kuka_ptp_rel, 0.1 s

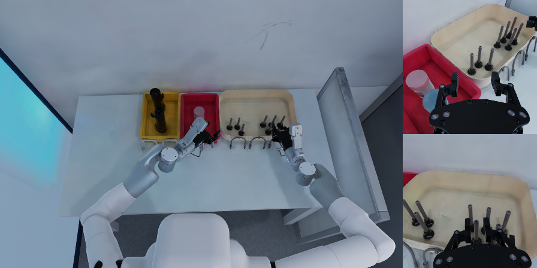R joints 61 70 -92 -91 81 -15 -8, 587 -333 133, 93 25 -28, 26 -96 0, 19. L joints -43 27 54 -98 -51 33 10, 549 -50 184, 69 -64 -36, -68 -73 0, 49. Camera 10 -15 1262, 43 1 -90, 1 -100 0

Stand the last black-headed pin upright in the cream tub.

R: PTP_REL {A1 0.21, A2 0.31, A3 0.10, A4 -0.43, A5 0.07, A6 0.33, A7 -0.03}
R: GRIP(19.8)
L: PTP_REL {A1 0.09, A2 0.01, A3 0.02, A4 -0.02, A5 -0.02, A6 0.04, A7 0.03}
L: GRIP(50.2)
